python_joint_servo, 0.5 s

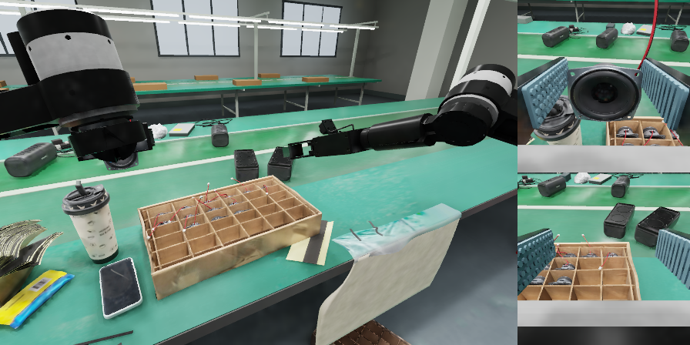R joints 25 46 -93 79 45 32, 685 -102 278, 80 45 -40, 48 -88 -1, 82. L joints -40 65 -97 127 -109 97, 591 299 324, 82 48 -29, 51 -86 0, 62. Torso joints 0. Base. Camera 97 0 495, 90 0 -43, 0 -100 1
right.servo_j([0.430, 0.803, -1.626, 1.376, 0.786, 0.567])
right.gripper.move(0.082)
left.servo_j([-0.703, 1.130, -1.696, 2.213, -1.900, 1.689])
left.gripper.move(0.062)
torso.move(0.000)
base.move(0.000, 0.000, 0.000)

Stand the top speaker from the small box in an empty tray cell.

right.gripper.move(0.084)
left.servo_j([-0.292, 1.327, -1.650, 2.556, -1.955, 1.511])
left.gripper.move(0.021)
